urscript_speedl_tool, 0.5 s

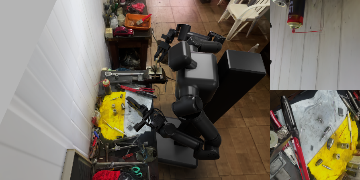R 180 1025 949, -47 67 -58, -77 0 64, 23. L -48 998 558, -72 12 68, -14 -99 3, 45. Camera 1276, 0 84 54, 100 0 0

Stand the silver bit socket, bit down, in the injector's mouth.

speedl(in_tool([-0.012, -0.001, 0.015, 0.00, 0.00, 0.00]), a=5) # right
rq_move(255) # right
speedl(in_tool([0.000, 0.000, 0.000, 0.00, 0.00, 0.00]), a=5) # left
rq_move(142) # left
